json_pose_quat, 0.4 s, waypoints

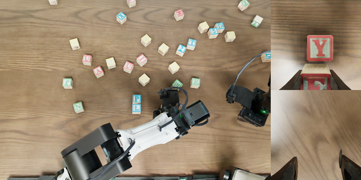R 227 -315 105, 4 8 -100, 86 -50 -1, 48. L 229 -68 42, 36 -1 -93, 0 -100 1, 29. Camera 35 63 900, 32 -3 -95, -1 -100 3
{"right": {"position": [0.227, -0.315, 0.105], "rotation": [0.024, -0.866, -0.498, -0.034], "gripper": 0.048}, "left": {"position": [0.229, -0.068, 0.042], "rotation": [0.005, 0.983, 0.002, 0.185], "gripper": 0.029}}

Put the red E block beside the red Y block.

{"right": {"position": [0.228, -0.315, 0.105], "gripper": 0.049}, "left": {"position": [0.230, -0.071, 0.029], "rotation": [0.000, 0.984, 0.002, 0.176], "gripper": 0.014}}
